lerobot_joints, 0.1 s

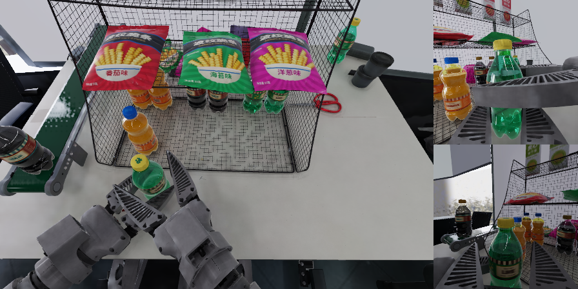R joints -112 -5 -7 -109 0 6 32, 484 14 120, 76 65 -7, 65 -76 0, 107. L joints 100 32 30 -96 -18 -20 -8, 487 -1 67, 77 -63 -8, -64 -77 -1, 66. Camera 316 -129 494, 53 0 -85, 1 -100 0
{"right_j1.pos": -112.2, "right_j2.pos": -5.3, "right_j3.pos": -6.6, "right_j4.pos": -109.3, "right_j5.pos": -0.5, "right_j6.pos": 5.7, "right_j7.pos": 31.8, "right_grip.pos": 89, "left_j1.pos": 100.5, "left_j2.pos": 32.3, "left_j3.pos": 29.8, "left_j4.pos": -96.1, "left_j5.pos": -18.4, "left_j6.pos": -19.8, "left_j7.pos": -8.2, "left_grip.pos": 55}

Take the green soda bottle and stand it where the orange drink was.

{"right_j1.pos": -115.6, "right_j2.pos": -6.5, "right_j3.pos": -4.6, "right_j4.pos": -111.0, "right_j5.pos": 1.0, "right_j6.pos": 7.4, "right_j7.pos": 32.9, "right_grip.pos": 92, "left_j1.pos": 101.2, "left_j2.pos": 33.2, "left_j3.pos": 28.7, "left_j4.pos": -96.1, "left_j5.pos": -19.5, "left_j6.pos": -21.0, "left_j7.pos": -9.1, "left_grip.pos": 49}
